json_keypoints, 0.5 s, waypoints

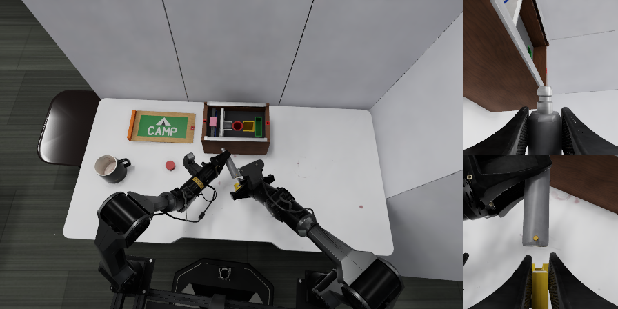R 300 -37 169, 48 43 -76, 52 -84 -15, 12. L 387 26 151, 78 -60 -15, 1 -22 97, 25. Camera 52 -18 996, 37 3 -93, 7 -100 0
{"right": {"points": [242.1, -88.9, 260.5, 291.4, -23.5, 171.4, 307.9, -50.3, 166.5]}, "left": {"points": [292.6, 98.6, 168.3, 386.8, 21.1, 172.7, 386.4, 31.1, 128.9]}}

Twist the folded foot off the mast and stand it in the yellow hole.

{"right": {"points": [224.6, -99.1, 264.5, 279.7, -36.0, 178.0, 290.2, -52.8, 174.7]}, "left": {"points": [292.9, 98.4, 165.0, 386.6, 23.4, 155.0, 386.3, 28.5, 135.2]}}
